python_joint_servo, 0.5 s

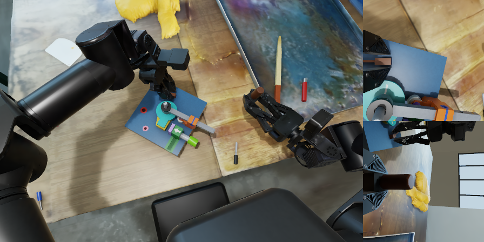R joints 49 -122 22 -130 -40 -62 -58, 376 -234 147, 90 40 -18, 40 -91 2, 26. L joints -92 24 -96 -80 24 22 -72, 485 -3 72, -17 -30 -94, -87 50 0, 22. Camera 170 38 709, 31 -8 -95, -25 -97 0
right.servo_j([0.862, -2.132, 0.386, -2.270, -0.700, -1.079, -1.018])
right.gripper.move(0.026)
left.servo_j([-1.612, 0.420, -1.681, -1.405, 0.426, 0.382, -1.261])
left.gripper.move(0.022)

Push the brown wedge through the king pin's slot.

right.gripper.move(0.000)
left.servo_j([-1.641, 0.426, -1.669, -1.421, 0.439, 0.401, -1.286])
left.gripper.move(0.000)
